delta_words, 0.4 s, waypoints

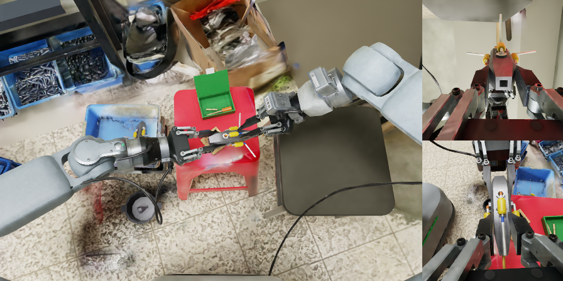R 66 697 247, -77 62 -18, -23 0 97, 19. L 11 719 237, 95 21 22, -22 0 98, 29. Camera 1285, -1 95 31, 100 1 0

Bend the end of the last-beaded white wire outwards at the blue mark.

R right 15 down 13 away 4 tipnear 7 tipleft 28 open 1 L tipaway 0 close 29
